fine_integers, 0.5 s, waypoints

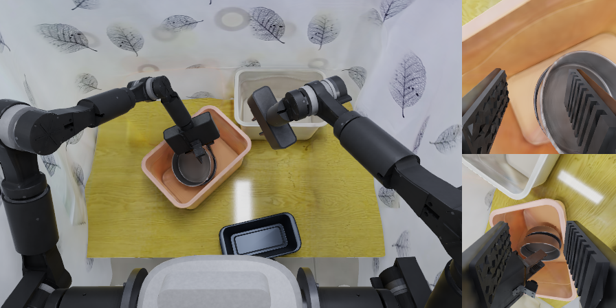R 450 -98 362, 29 16 -94, -81 -47 -33, 36. L 424 61 195, -34 -32 -88, -32 92 -21, 36. Camera 73 -32 1182, 34 1 -94, 0 -100 -2
45030,-9831,36235,-24621,14180,-2534,3618,42370,6116,19519,3906,-26877,3917,3566

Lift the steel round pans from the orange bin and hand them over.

45031,-9838,36232,-24608,14191,-2523,3533,42887,6369,19076,4512,-26578,4011,3566
